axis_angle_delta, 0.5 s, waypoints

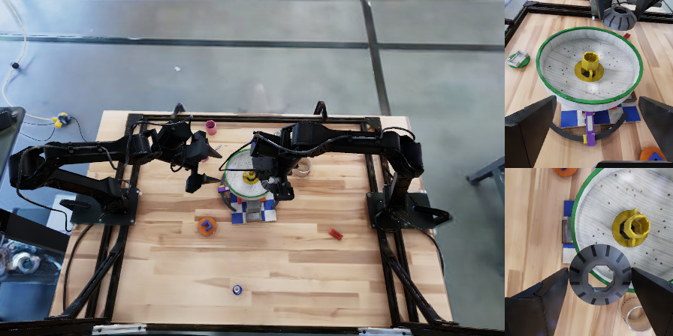R 35 -53 193, -4 26 -97, 99 14 -1, 58. L 76 112 183, -2 -81 -58, -100 -1 6, 79. Camera -314 6 1024, 42 0 -91, 1 -100 1

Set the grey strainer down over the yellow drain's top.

right position: 3.7 4.4 0.2; rotation: 0.05 -0.01 -1.00 1.8; gripper: 1.7
left position: 0.0 0.0 0.0; gripper: 8.0
